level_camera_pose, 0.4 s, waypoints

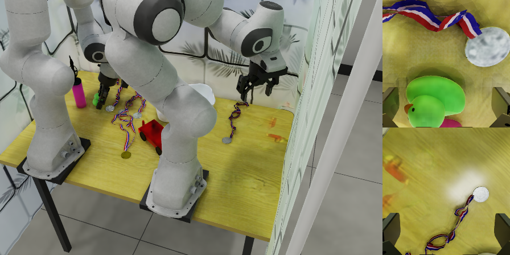R 229 808 1020, -1 100 0, -93 -1 -37, 85. L -373 1006 1232, -41 91 -5, 11 -1 -99, 85. Camera 1025, 1 68 73, 100 -1 0
R557702505499600500407499463085 L407751558459591495511499401085

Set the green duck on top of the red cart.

L407751560459591495511500401085
